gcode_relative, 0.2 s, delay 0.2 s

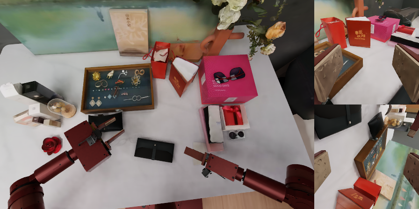R 320 -75 165, 40 79 -46, 8 47 88, 71. L 407 191 199, 62 -76 -21, -78 -63 0, 48. Camera 322 46 683, 33 0 -95, 0 -100 0

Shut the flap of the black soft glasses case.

T1 G91 G1 X0.3 Y0.0 Z-0.7 A-0.1 B0.4 C-0.1 S72.1
T2 G91 G1 X0.0 Y0.0 Z0.0 A0.0 B0.0 C0.0 S49.4
